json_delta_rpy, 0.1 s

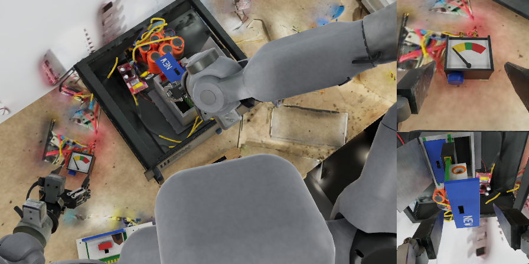R 431 4 266, 44 17 -88, -44 90 -5, 60. L 320 307 52, 70 -31 -64, -41 -91 -1, 75. Camera 4 45 1293, 28 -5 -96, -19 -98 0

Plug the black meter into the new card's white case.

{"right": {"grip": 0.69}, "left": {"grip": 0.87}}
